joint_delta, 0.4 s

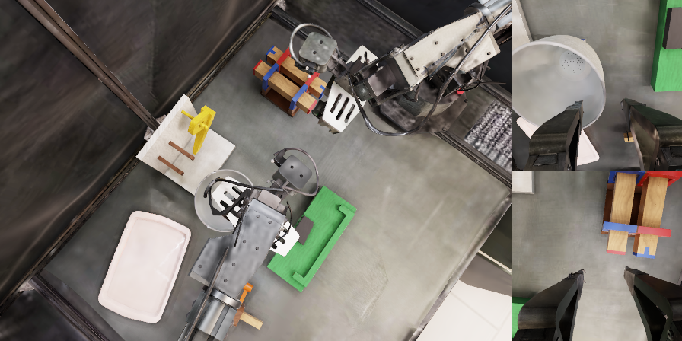R joints -20 -23 40 -19 61 68, 153 -237 160, 34 10 -93, 18 -98 -4, 39. L joints 13 21 -13 6 82 10, 123 29 143, 8 3 -100, -100 0 -8, 40. Camera 97 35 766, 12 -14 -98, -77 -64 0

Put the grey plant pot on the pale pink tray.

R471532525482473549499 L499487495497503505499
